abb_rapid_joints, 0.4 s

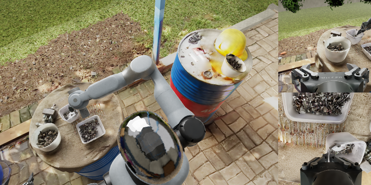R joints -152 -87 104 82 -21 4 -61, 549 141 64, 41 18 -89, -4 98 18, 5. L joints 142 -53 -114 -121 -52 36 51, 297 481 193, 77 -26 -59, -33 -94 -1, 102. Camera -81 80 1117, 42 -28 -87, -55 -83 0
T_ROB_R: MoveAbsJ [-151.9,-87.3,103.7,82.4,-20.5,3.5,-60.6], vmax, fine, tool0;
T_ROB_R: g_MoveTo 5.2;
T_ROB_L: MoveAbsJ [142.2,-53.4,-114.2,-120.7,-51.9,35.5,51.2], vmax, fine, tool0;
T_ROB_L: g_MoveTo 101.8;

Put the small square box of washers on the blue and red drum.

T_ROB_R: MoveAbsJ [-150.4,-87.0,104.8,82.8,-19.5,3.9,-61.7], vmax, fine, tool0;
T_ROB_R: g_MoveTo 0.0;
